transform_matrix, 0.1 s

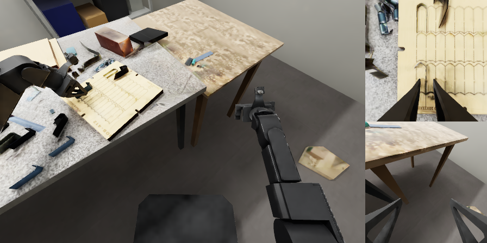R 610 -267 -50, 84 -8 -53, 1 -99 15, 100. L 608 415 35, 35 -28 -90, -60 -80 1, 25. Base. Camera 217 26 468, 51 0 -86, 1 -100 1
right matrix: 0.540 0.005 0.842 0.610 0.129 -0.989 -0.077 -0.267 0.832 0.150 -0.535 -0.050; gripper: 0.100
left matrix: 0.718 -0.604 0.346 0.608 -0.536 -0.797 -0.278 0.415 0.443 0.014 -0.896 0.035; gripper: 0.025
base: 0.000 0.000 0.000

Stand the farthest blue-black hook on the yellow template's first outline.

right matrix: 0.540 0.005 0.842 0.610 0.129 -0.989 -0.077 -0.267 0.832 0.150 -0.534 -0.050; gripper: 0.099
left matrix: 0.733 -0.601 0.319 0.604 -0.535 -0.799 -0.275 0.414 0.421 0.031 -0.907 0.036; gripper: 0.026
